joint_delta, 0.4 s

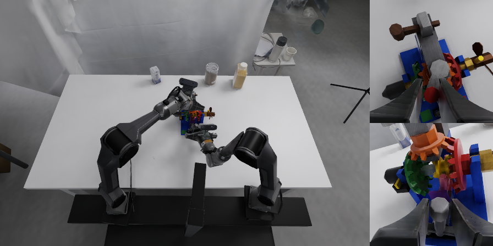R joints 72 116 -33 43 -58 11, 333 -40 71, 90 28 -34, 17 -93 -33, 23. L joints -44 106 -91 16 47 -30, 386 -4 180, 52 -21 -82, -37 -93 0, 15. Camera -173 38 927, 52 -2 -85, -1 -100 2

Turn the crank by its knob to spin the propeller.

R500500500500500500499 L477506498531503468498
